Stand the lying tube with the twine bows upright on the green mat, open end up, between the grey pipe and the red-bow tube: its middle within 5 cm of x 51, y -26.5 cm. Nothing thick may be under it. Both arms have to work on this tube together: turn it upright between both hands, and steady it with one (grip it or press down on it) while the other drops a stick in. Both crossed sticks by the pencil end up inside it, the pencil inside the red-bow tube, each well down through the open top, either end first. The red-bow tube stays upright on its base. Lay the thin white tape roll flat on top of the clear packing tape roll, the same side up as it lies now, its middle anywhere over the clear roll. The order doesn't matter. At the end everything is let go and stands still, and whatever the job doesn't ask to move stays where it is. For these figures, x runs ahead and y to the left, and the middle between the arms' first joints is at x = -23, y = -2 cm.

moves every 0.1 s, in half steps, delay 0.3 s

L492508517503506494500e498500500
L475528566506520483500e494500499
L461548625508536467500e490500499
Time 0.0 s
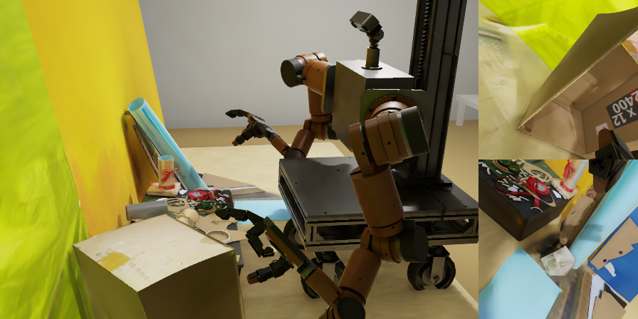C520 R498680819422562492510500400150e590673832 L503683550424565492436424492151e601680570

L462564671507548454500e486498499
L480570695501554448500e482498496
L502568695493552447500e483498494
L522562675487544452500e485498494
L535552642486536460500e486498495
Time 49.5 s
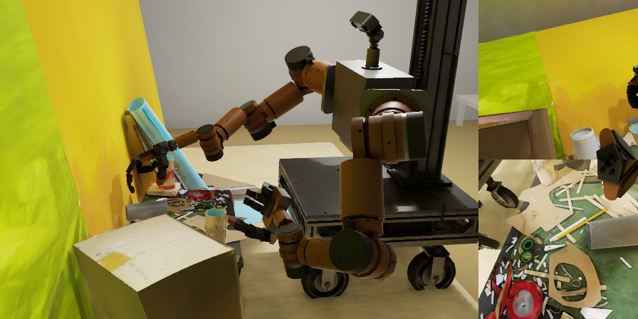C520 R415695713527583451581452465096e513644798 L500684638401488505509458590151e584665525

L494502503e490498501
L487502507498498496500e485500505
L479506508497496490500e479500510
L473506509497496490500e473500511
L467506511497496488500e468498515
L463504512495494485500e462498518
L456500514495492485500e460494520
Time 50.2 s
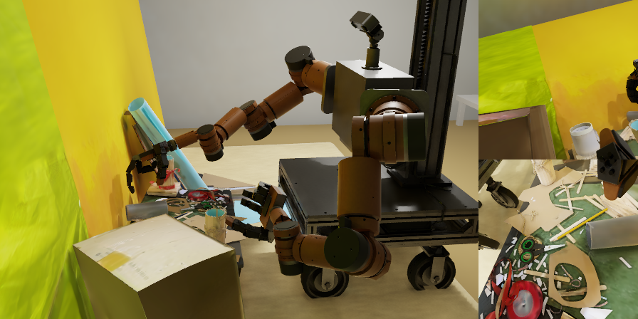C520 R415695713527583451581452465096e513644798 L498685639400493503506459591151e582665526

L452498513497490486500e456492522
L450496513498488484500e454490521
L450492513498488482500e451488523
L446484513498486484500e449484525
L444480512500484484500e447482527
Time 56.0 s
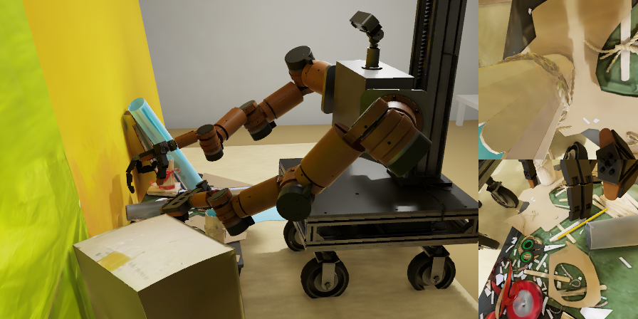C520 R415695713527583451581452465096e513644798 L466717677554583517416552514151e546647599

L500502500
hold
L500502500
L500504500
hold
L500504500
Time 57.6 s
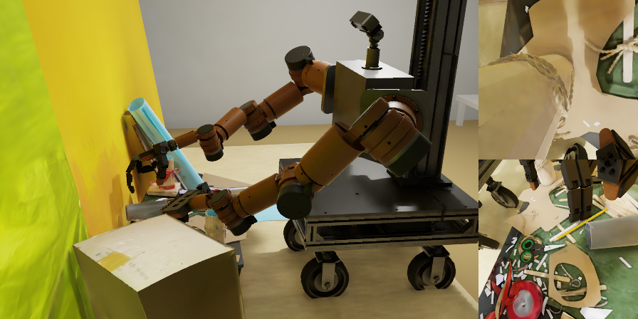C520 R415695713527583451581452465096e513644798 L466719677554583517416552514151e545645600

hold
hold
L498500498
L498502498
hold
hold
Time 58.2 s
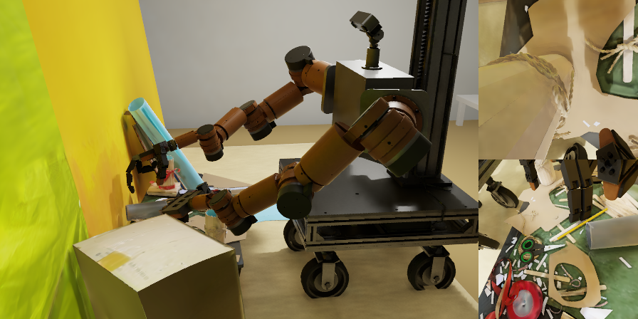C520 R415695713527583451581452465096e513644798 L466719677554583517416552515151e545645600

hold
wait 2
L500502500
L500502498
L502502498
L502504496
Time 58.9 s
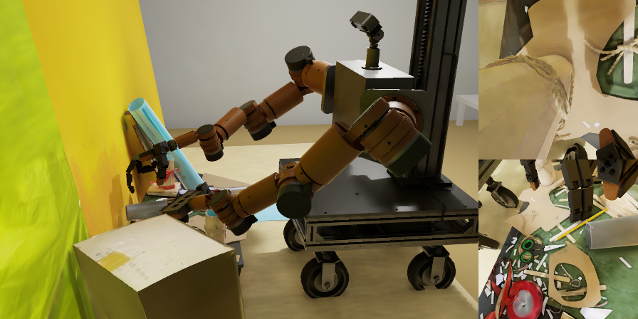C520 R415695713527583451581452465096e513644798 L466720676554583517416552514151e545644601

L502504498
L500506498
hold
hold
hold
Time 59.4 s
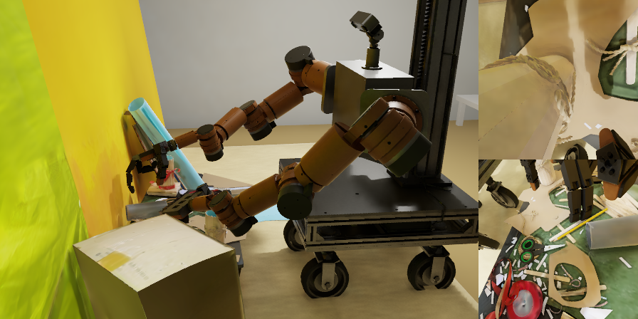C520 R415695713527583451581452465096e513644798 L466720676554583517416552515151e545645600

hold
hold
L500502498
L500502496
L498502496
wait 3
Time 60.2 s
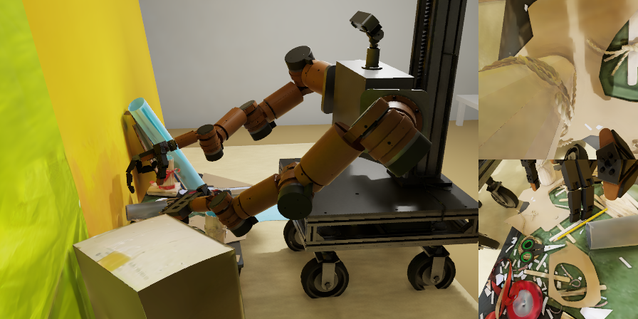C520 R415695713527583451581452465096e513644798 L466721676554583517416552515151e545645600

hold
L500494500
L500488500
L498488498498498500500
L496486498
L494492497498496500500
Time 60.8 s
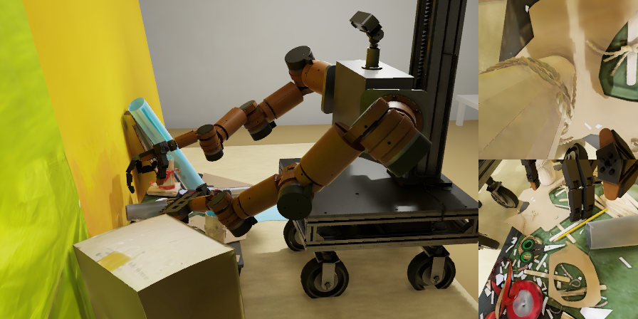C520 R415695713527583451581452465096e513644798 L466720676554582517416552514151e545645600

L494498497
L496500498500496500500
L494498499
L496500500498496500500
L496498500
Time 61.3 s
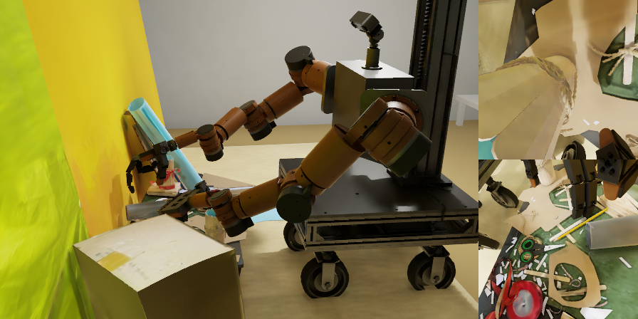C520 R415695713527583451581452465096e513644798 L465717675554582518416553511151e547648598

L496500498498498500500e495498489
Le493498489
L498500498500498500500
L496500500500496498500
L496502498
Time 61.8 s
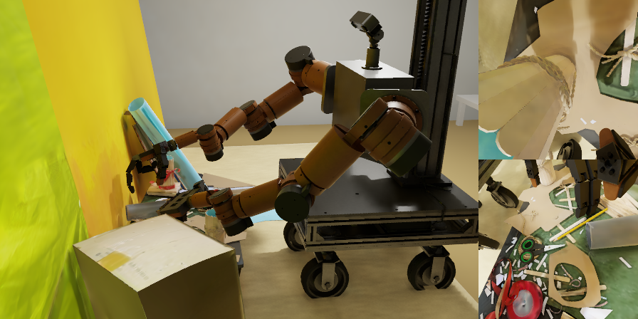C520 R415695713527583451581452465096e513644798 L464717675554582520416553508151e547649597

L496498500500496500500
L494498499500494500500
hold
hold
hold
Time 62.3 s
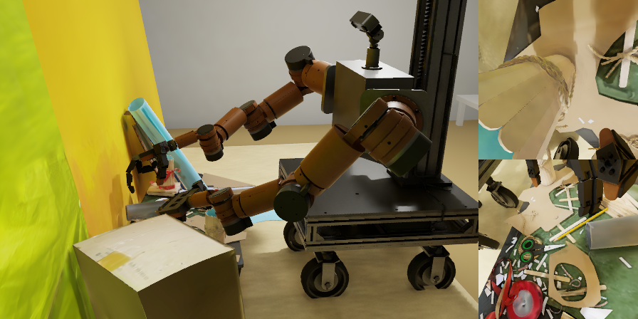C520 R415695713527583451581452465096e513644798 L463717674554582522416554505151e547649596

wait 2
L500502500
L500506500
L500506502
L500504502
L500504500
L500506500
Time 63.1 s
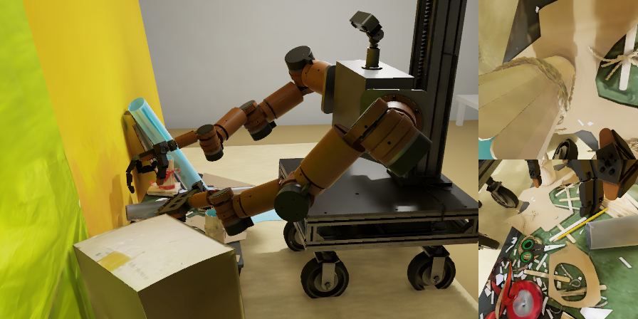C520 R415695713527583451581452465096e513644798 L462718674553582521416554504151e547648597

L500504502
L500502502
L500504500
L500506500
L500504500
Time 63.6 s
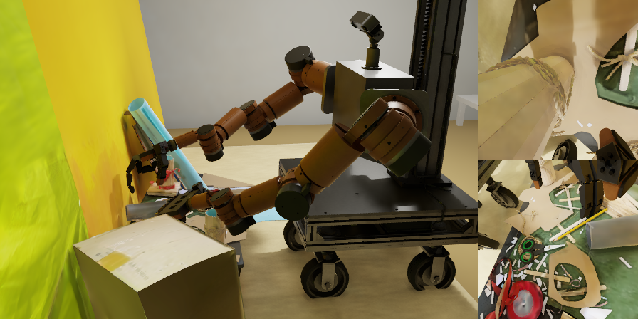C520 R415695713527583451581452465096e513644798 L462719674553582522416554504151e546647599

L500504502
L498506500e489482507
L500504502
L500504500
hold
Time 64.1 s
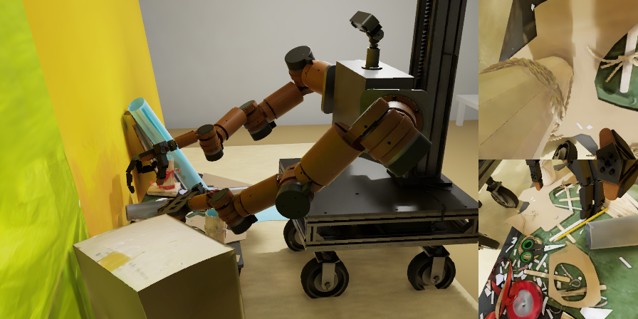C520 R415695713527583451581452465096e513644798 L462720675553582522416554504151e546645600

hold
hold
hold
hold
L500502500
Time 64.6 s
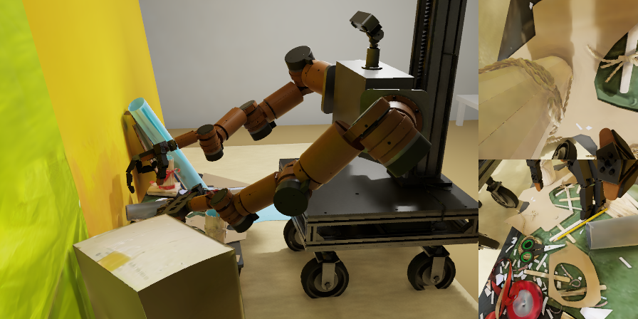C520 R415695713527583451581452465096e513644798 L462721675554582522416554504151e545643601

hold
L498502500
Le491486505
hold
hold
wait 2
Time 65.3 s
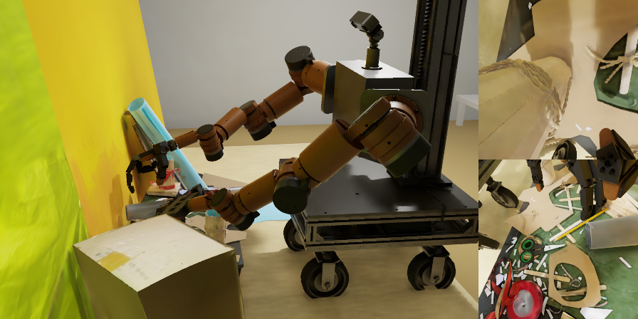C520 R415695713527583451581452465096e513644798 L462721675554582522416554504151e544642602

hold
L502502500
L502504500
L500504500
L500502500
hold
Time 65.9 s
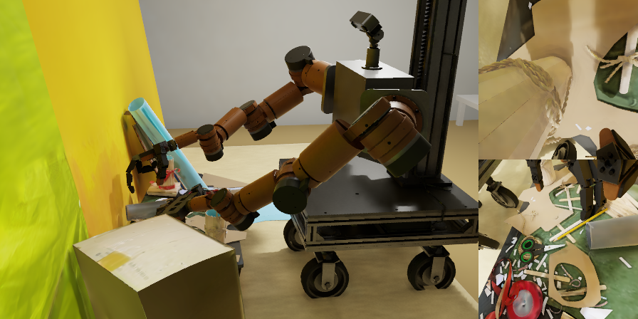C520 R415695713527583451581452465096e513644798 L462721675553582522416554504151e544642602

hold
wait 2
L502502500
L502502502500498500500
L502502502
L504504502498498500500
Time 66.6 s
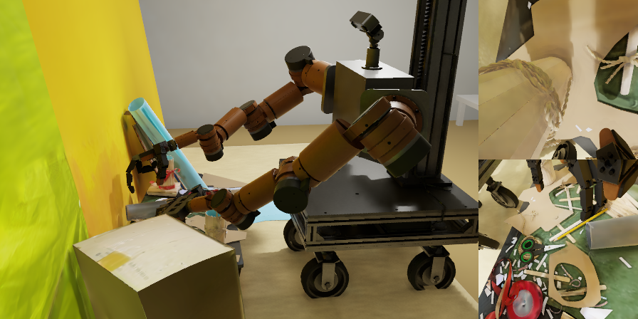C520 R415695713527583451581452465096e513644798 L462721675553582522416554504151e543641602

hold
hold
hold
hold
L500502498498500502500
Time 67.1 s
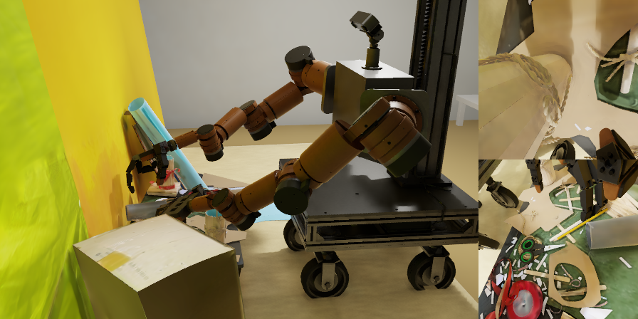C520 R415695713527583451581452465096e513644798 L462722675553582522416554502150e545643602

L502502498494500503500
L502504498491500505500
L502504498491500507500
L504502500493500505500
L502504498491502505500
hold
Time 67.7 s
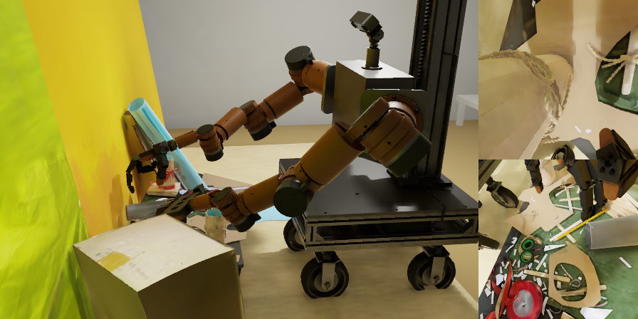C520 R415695713527583451581452465096e513644798 L462722675551584519414552500151e547646601

hold
hold
hold
L500502498
L500502496
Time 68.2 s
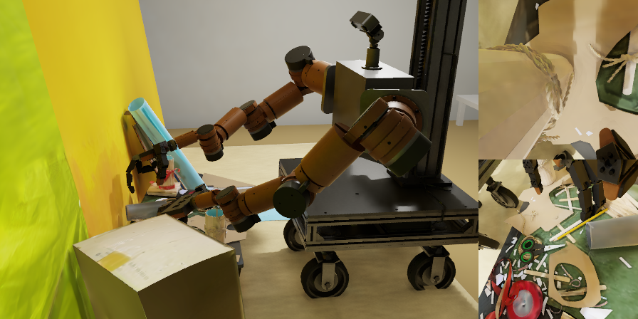C520 R415695713527583451581452465096e513644798 L462722675549586515413549498151e549648600

L500504496
L498504496
hold
hold
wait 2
L500498500
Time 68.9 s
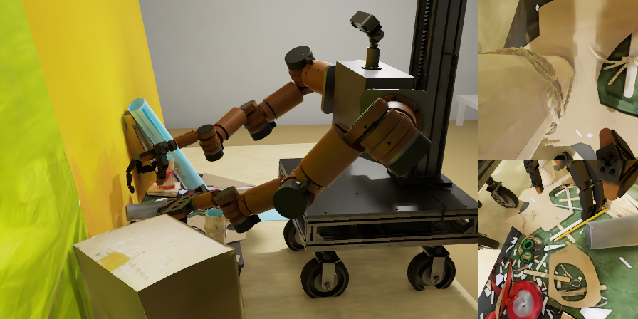C520 R415695713527583451581452465096e513644798 L462723674548586515413549498151e548648600

L498494500
L496494500
L494494499
L494498497
L496500496
L498500498
L496502496
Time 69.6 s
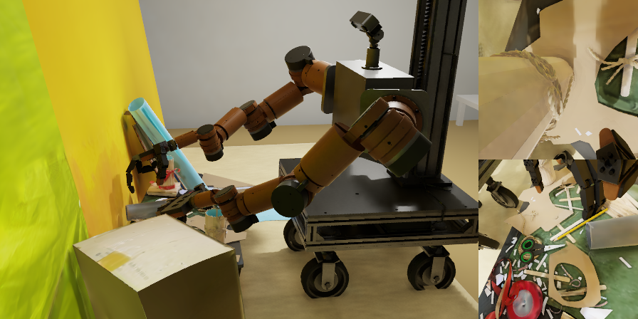C520 R415695713527583451581452465096e513644798 L461721674548586515413549498151e548648599

hold
L500504498
L500504500
L500504500
L502504500
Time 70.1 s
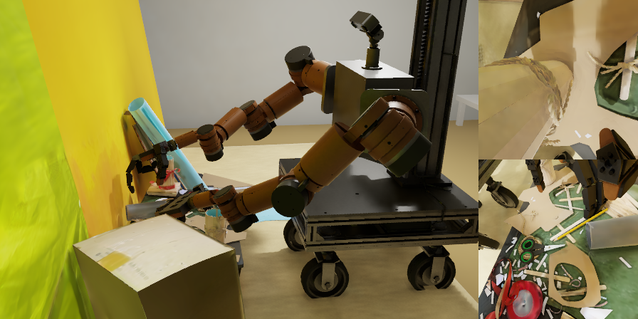C520 R415695713527583451581452465096e513644798 L461721673548586515413549498151e547647599

L502504498
L502504498
L500504498
hold
hold
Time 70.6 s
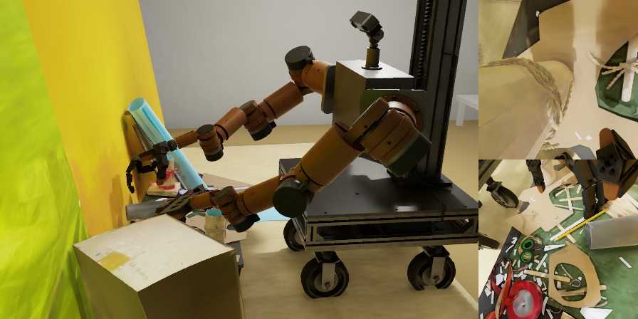C520 R415695713527583451581452465096e513644798 L461722673548586515413549498151e547647600

hold
hold
L500492500
L500484500
L498484498
L496484498
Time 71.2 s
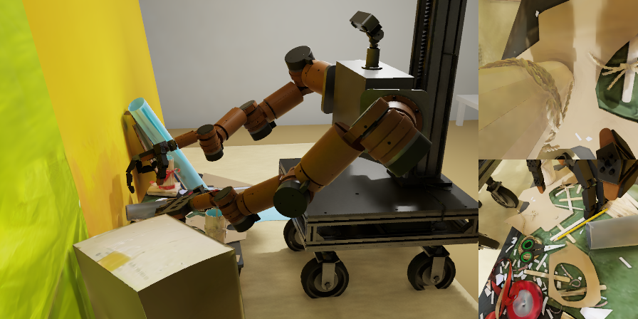C520 R415695713527583451581452465096e513644798 L461722673549586516413550498151e547647600

L502488498496504502500
L508492501496504502500
L506496499496504502500
L506500501496504502500
L508500505498504502500
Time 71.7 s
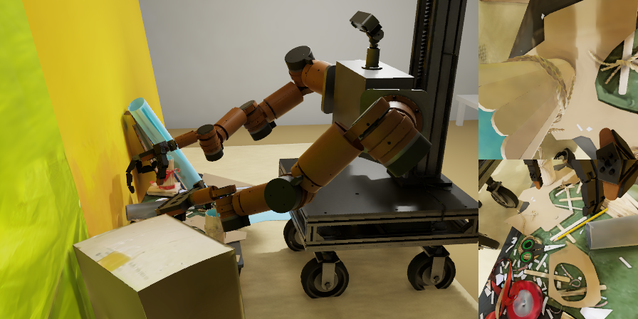C520 R415695713527583451581452465096e513644798 L462718674549586515413550498151e545648592

L508500505498504502500
L506502503498504502500
L504502502496504502500
L506500505
L504500502498502500500
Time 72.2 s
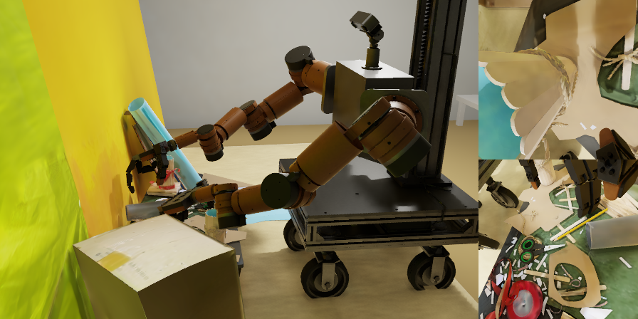C520 R415695713527583451581452465096e513644798 L464718675548587510413549500151e543647589

L504502500
L504500502500502500500
L502500502498504502500
L504500504
L504500502
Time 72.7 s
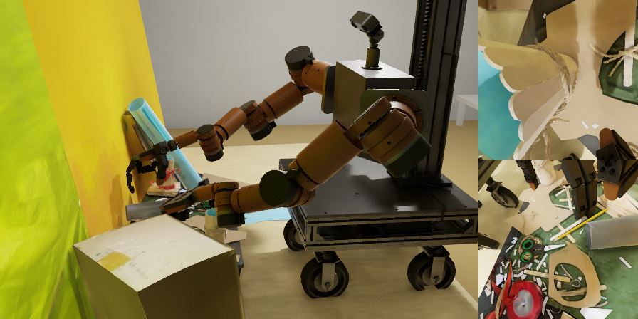C520 R415695713527583451581452465096e513644798 L465718676548587508413548501151e543646589

L504500500498502500500
L502500500
L502500502498502502500
L504502502
L504500502500502500500
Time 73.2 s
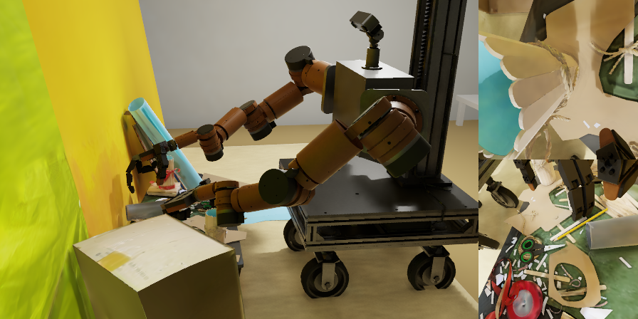C520 R415695713527583451581452465096e513644798 L466718676548587506412548502151e543646590

L504500502
L502500502498502500500
hold
hold
hold
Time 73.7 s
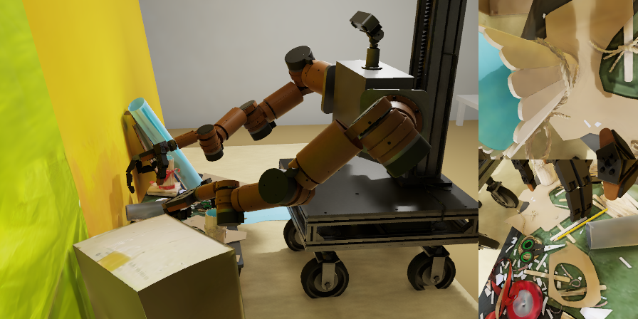C520 R415695713527583451581452465096e513644798 L467718677548588504412548503151e543646590

hold
L500504500
L500508502
L502508502
L502508502
